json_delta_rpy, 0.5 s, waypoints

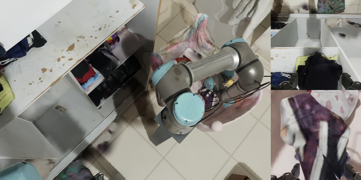R -39 -788 -717, 0 0 -100, 99 13 0, 88. L 377 320 298, 45 3 -89, -2 100 2, 88. Camera 13 18 907, 21 -21 -95, -71 -71 0

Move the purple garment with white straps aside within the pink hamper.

{"right": {"position": {"x": 1.2, "y": 2.0, "z": -5.3}, "rotation": {"roll": 0.4, "pitch": 0.0, "yaw": 0.0}, "grip": 0.18}}
